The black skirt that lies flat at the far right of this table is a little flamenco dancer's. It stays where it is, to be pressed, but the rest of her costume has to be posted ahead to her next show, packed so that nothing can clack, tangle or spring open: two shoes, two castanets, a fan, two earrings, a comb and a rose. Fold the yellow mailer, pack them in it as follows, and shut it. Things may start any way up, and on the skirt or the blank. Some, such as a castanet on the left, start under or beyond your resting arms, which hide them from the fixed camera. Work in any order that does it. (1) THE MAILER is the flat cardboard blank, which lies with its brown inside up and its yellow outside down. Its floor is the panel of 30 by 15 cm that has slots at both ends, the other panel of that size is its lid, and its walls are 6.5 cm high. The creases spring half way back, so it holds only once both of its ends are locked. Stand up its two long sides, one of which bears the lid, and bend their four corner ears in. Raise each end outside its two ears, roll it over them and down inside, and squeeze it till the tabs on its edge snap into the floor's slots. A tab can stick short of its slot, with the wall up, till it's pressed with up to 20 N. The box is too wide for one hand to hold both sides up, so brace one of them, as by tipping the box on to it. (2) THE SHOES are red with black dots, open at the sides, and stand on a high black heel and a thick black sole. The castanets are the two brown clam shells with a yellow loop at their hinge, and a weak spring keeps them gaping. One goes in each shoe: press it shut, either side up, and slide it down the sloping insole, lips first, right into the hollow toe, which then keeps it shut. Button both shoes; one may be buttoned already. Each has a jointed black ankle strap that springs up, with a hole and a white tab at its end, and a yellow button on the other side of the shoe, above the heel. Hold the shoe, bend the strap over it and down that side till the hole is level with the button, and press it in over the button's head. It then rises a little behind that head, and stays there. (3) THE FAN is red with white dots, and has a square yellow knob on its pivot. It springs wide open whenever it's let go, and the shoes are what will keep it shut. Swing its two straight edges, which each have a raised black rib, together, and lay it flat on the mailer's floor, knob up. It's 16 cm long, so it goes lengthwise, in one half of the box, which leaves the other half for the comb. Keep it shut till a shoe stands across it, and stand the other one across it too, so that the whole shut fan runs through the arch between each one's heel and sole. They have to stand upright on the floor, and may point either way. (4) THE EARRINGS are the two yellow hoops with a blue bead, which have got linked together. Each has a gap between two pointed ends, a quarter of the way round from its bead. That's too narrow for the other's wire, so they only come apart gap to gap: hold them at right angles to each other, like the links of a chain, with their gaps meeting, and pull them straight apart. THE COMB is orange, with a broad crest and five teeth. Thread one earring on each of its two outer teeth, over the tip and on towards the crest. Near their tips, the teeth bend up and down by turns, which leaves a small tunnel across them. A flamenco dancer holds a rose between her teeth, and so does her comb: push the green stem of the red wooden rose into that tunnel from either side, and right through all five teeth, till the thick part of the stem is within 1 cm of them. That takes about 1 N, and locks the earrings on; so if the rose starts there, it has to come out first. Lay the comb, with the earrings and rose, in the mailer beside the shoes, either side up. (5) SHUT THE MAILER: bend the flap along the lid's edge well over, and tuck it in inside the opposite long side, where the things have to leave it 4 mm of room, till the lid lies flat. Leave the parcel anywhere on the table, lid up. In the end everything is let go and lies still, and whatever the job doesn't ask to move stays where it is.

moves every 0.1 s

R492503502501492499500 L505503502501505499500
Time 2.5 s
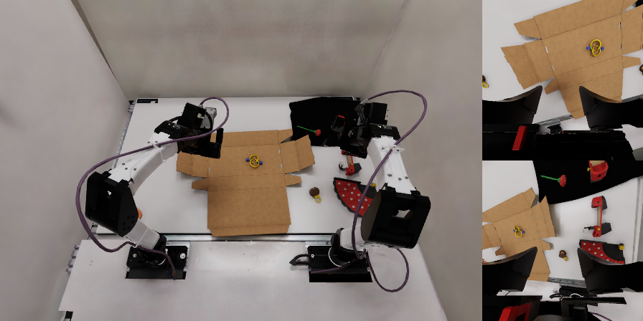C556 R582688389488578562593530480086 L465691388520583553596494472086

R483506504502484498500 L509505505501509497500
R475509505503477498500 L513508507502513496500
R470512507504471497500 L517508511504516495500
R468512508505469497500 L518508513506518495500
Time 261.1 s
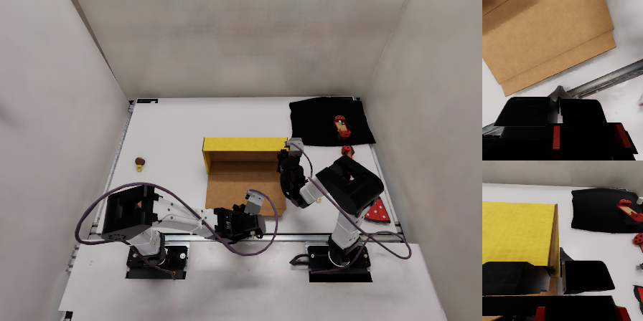C556 R541714400501520598600499499008 L497725334524574562589509455000

L505512507500498505500
L508503512500496501500
L511496516501495498500
L512489519501494496500
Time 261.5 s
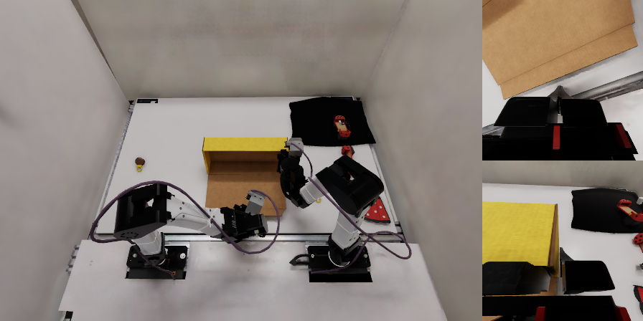C556 R541714400501520598600499499008 L496729336518576562589514457000

L511490520501494496500
L512486518502494494500
L511483516502495493500
R498501500 L511480516502495492500
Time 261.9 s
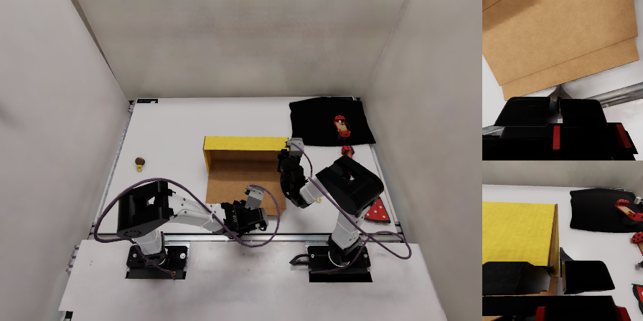C556 R542714400502519598600500498008 L496729340515576563591514462000

R497501500 L512476518503495491500
R497502500 L513475521503494490500
R495503499498497500493 L514474523503493490500
R495504499498497500493 L516473526503492490500
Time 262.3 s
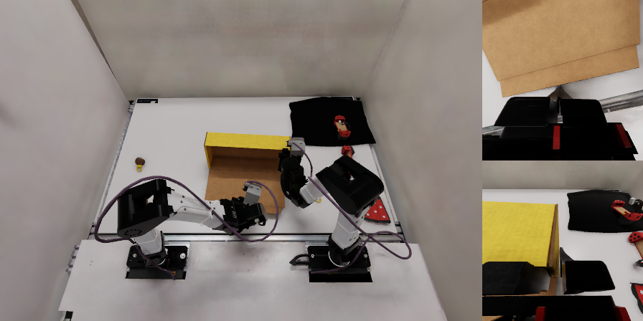C556 R543713401505517598600500495008 L495729342513576564593513466000

R494506498497496499493 L517472528504492489500
R492506497497495499492 L518475528504492489500
R491506497497494499492 L518479528504493490500
R490506497497494499492 L518482528504493491500
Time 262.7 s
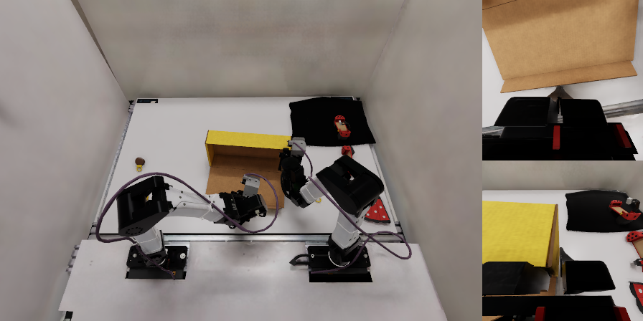C556 R544713401507517598600500493008 L494726347510576565595512472000

R490506497497494499492 L518485528504493492500
R490506497497494499492 L517487523504495493500
R490506497497494499492 L516487517503496493500
R490506497497494499492 L515480504504500491500
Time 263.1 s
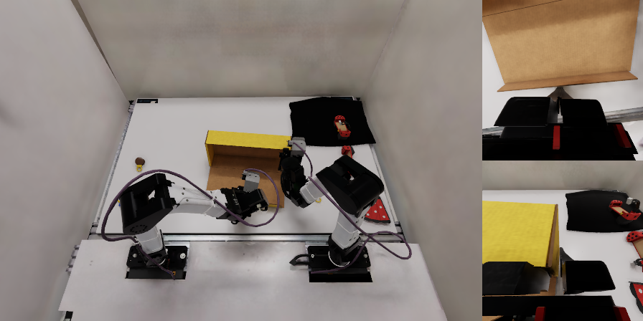C556 R544713401507517598600500493008 L495726351508575565596511476000

R491506497497494499492 L516473494505504489500
R491506497497495499492 L515465488505505486500
R493505498498496499492 L514459484506506484500
R498502499 L509459493505506486500
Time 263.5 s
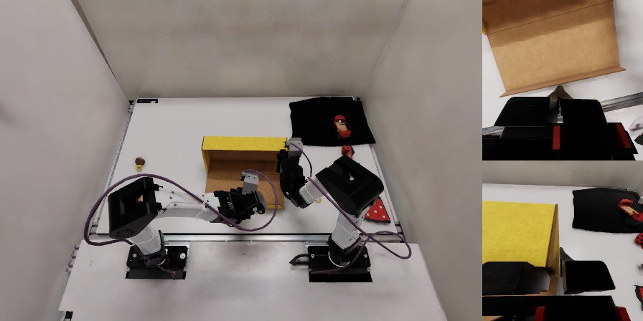C556 R541714400500520598600500500008 L496721348515573566596506472000

R504500501 L503464502503506490500
R506500501 L496475509499511498500
R507499501500503499493 L491485512495516505500
R508499501501504499493 L487493510492520509500
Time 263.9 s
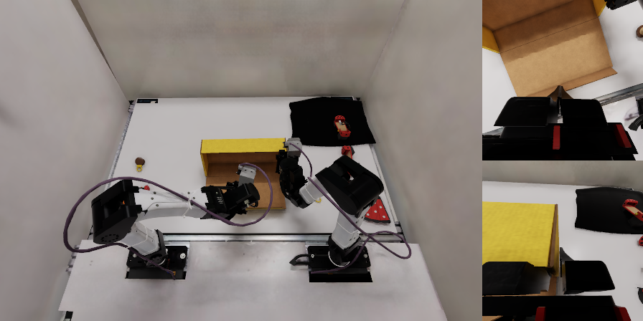C556 R539715400497521598600500503008 L494713351522572565593504464000

R508498502501504499493 L487497507490524511500
R509498502501505499493 L488496504490527510500
R509498502501505499493 L489493504491528509500
R508498502501505499493 L491491505491529506500
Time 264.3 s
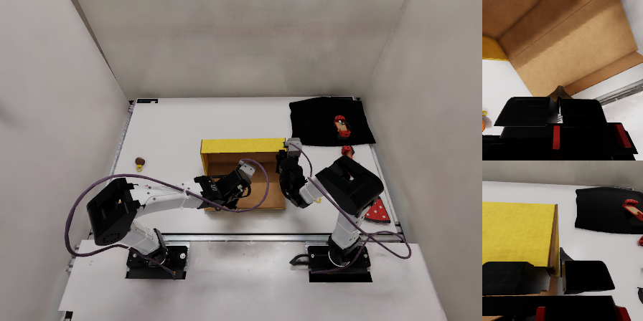C556 R539715400497521598600500503008 L486715354522582553583513446000

R508498502501504499493 L492490505492529505500
R508498502501504499493 L493489507492530502500
R508498502501504499493 L495487507493530500500
R509498502501505499493 L496485508494530498500
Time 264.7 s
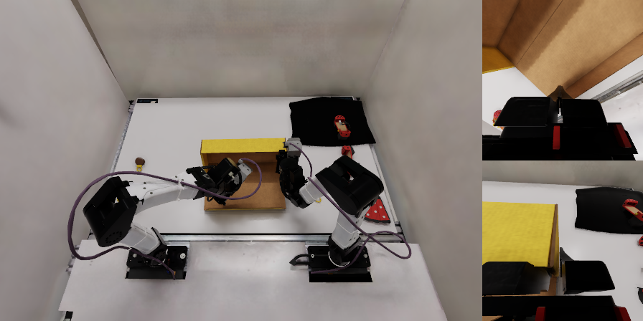C556 R539715400497521598600500503008 L479717357524589540568514428000

R509498502501505499493 L497483509495530496500
R508498502501504499493 L498482510495530494500
R508498502501504499493 L498482510496529492500
R508498502501504499493 L498483510497529490500
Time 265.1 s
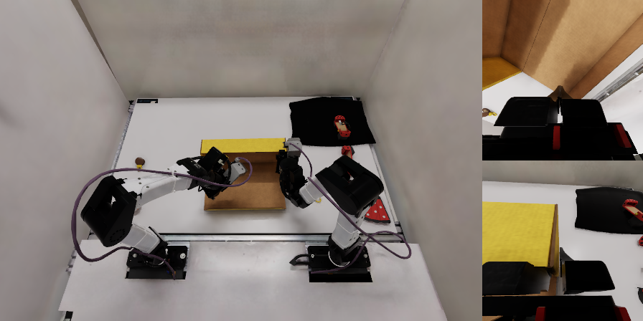C556 R539715400497521598600500503008 L473717361529591529553510416000

R508498502501504500493 L498485509497529489500
R508498502501504500493 L500487508498527488500
R508498501501504499493 L503490508499526488500
R508498501501504499493 L508495505499520491500
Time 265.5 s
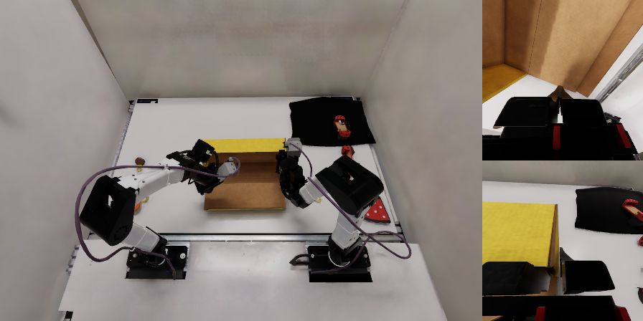C556 R539715400497521598600500503008 L467718364538591518534504406000

R508498502501504499493 L512499502499515493500
R508498502501504499493 L514501501499510495500
R508498501501504499493 L514500502499506496500
R508498501501504499493 L514500502499504496500
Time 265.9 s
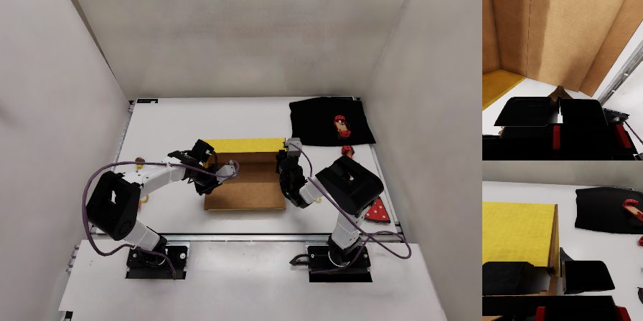C556 R539715400497521598600500503008 L467721364537592513527503404000

R508498501501504499493 L514500503500503496500
R508498502501504499493 L513500504500503496500
R508498502501504500493 L513499505501503496500
R508498501501504500493 L513497505501503496500
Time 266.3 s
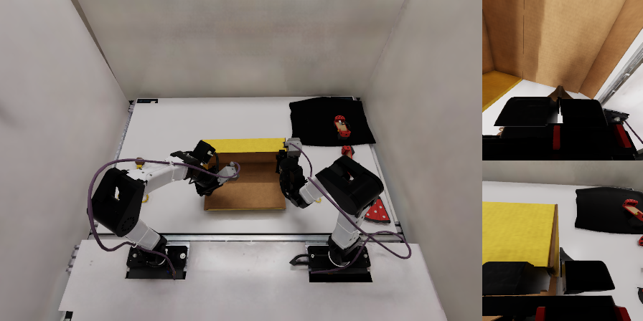C556 R539715400497521598600500503008 L466723363536593511526501404000

R508498501501504499493 L513495505502502495500
R507498501501504500493 L513493505502502495500
R508499501501504499493 L513492505503502495500
R508498502501504499493 L513493505502502495500
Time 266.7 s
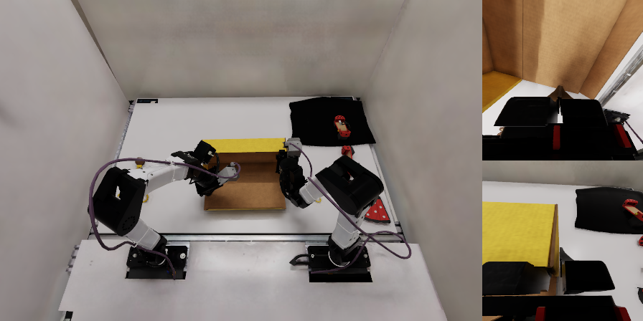C556 R539715400497521598600500503008 L467723363535593511526501403000

R508498501501504500493 L513493505502502495500
R508499501501504500493 L513492505502502494500
R508498501501504499493 L513492505502502494500
R508498501501504499493 L513492505502502494500
R508498501501504499493 L513492505502502494500
R508498501501504500493 L513493505502502494500
R508498501501504500493 L512493504502502495500
R507499501501504500493 L511493503501502495500
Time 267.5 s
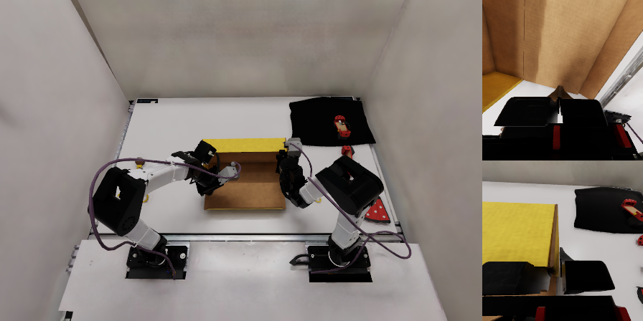C556 R540715400498520598600500502008 L467723364536592512526502403000

R506499501501503500493 L510493502501502496500
R505499501 L509494502500501496500
R505499501 L509494502500501496500
R505499501 L509494502501501496500
R505499501 L509494502501501496500
R505499501 L509494502500501496500
R505499501 L508494502500501496500
R505499501 L508494502500501496500
R505499501 L508494502500501496500
R505499501 L508494502500501496500
R505499501 L508494502500501496500
